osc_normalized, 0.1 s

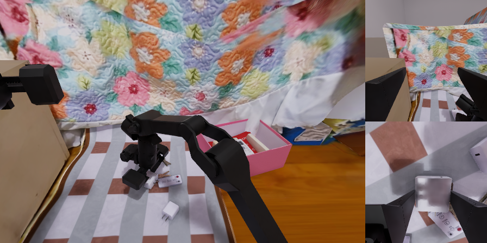R 351 86 26, 5 10 -99, 89 -46 0, 51. L 246 271 445, 100 9 4, 9 -100 -1, 86. Camera -121 -22 569, 84 -2 -55, -3 -100 0

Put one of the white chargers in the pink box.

[0.002, 0.000, 0.009, 0.004, 0.000, 0.000, 0.80, 0.000, 0.000, 0.000, 0.000, 0.000, 0.000, -1.00]
